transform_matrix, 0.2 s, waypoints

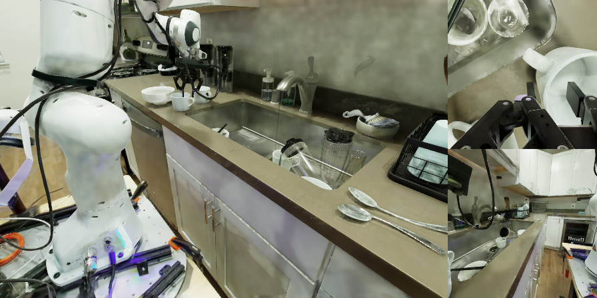R 486 399 61, -10 7 -99, -87 48 12, 41. Camera -27 -498 352, 55 67 -49, 77 -64 -1
matrix: -0.480 -0.871 -0.100 0.486 -0.877 0.476 0.066 0.399 -0.010 0.120 -0.993 0.061; gripper: 0.041

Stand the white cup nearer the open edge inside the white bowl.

matrix: -0.479 -0.873 -0.092 0.493 -0.878 0.476 0.049 0.399 0.001 0.105 -0.995 0.058; gripper: 0.000
